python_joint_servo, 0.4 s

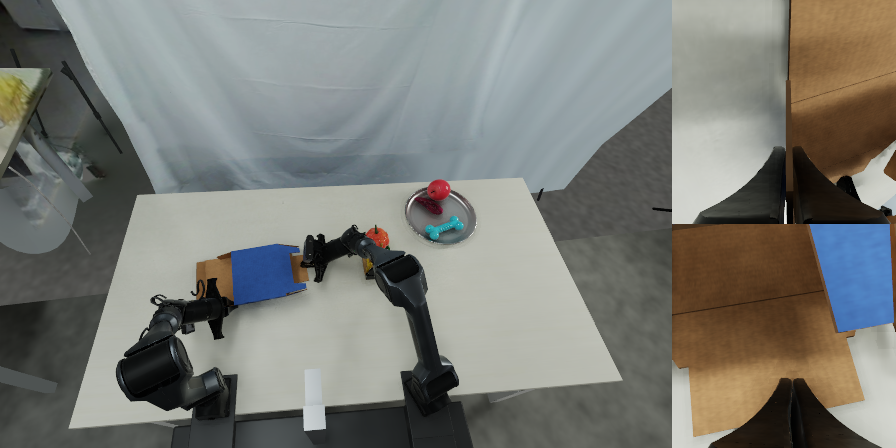R joints -2 133 -84 64 42 -110, 389 49 14, 4 67 -74, 100 -5 0, 0. L joints 21 81 -23 -57 41 -23, 233 256 57, 40 -43 -81, 91 17 37, 2. Camera -149 -11 1054, 56 -4 -83, -3 -100 3
right.servo_j([-0.027, 2.327, -1.474, 1.117, 0.738, -1.914])
right.gripper.move(0.000)
left.servo_j([0.369, 1.417, -0.399, -1.002, 0.722, -0.402])
left.gripper.move(0.002)

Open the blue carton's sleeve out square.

right.servo_j([-0.028, 2.326, -1.473, 1.118, 0.738, -1.914])
left.servo_j([0.308, 1.546, -0.625, -0.733, 0.877, -0.814])
left.gripper.move(0.000)
